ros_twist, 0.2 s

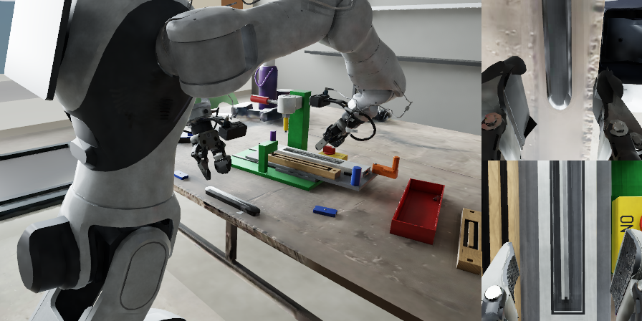R 529 -128 100, -8 64 -76, 99 13 0, 72. L 184 -25 72, 2 -42 -91, -100 -5 0, 45. Camera -370 -711 445, 64 68 -36, 73 -68 0

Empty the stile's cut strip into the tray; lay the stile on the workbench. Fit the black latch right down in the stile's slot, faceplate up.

right_twist: {linear: {x: -0.008, y: 0.110, z: -0.075}, angular: {x: 0.01, y: -0.01, z: -0.01}}
right_gripper: {position: 0.072}
left_twist: {linear: {x: 0.012, y: -0.085, z: -0.103}, angular: {x: 0.00, y: 0.00, z: 0.00}}
left_gripper: {position: 0.045}
